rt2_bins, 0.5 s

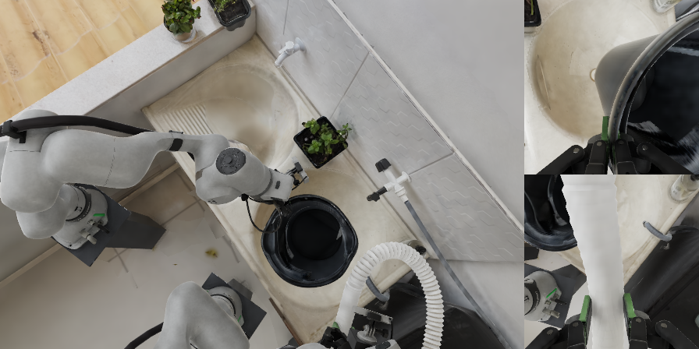R 196 -583 432, 21 15 -97, 33 -94 -7, 39. L 398 -295 279, 11 -46 -88, -44 -82 37, 6. Camera 234 -316 1413, 17 12 -98, 57 -82 0

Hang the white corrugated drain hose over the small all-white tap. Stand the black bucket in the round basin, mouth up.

0 128 128 128 128 128 128 255 126 119 81 126 128 125 255
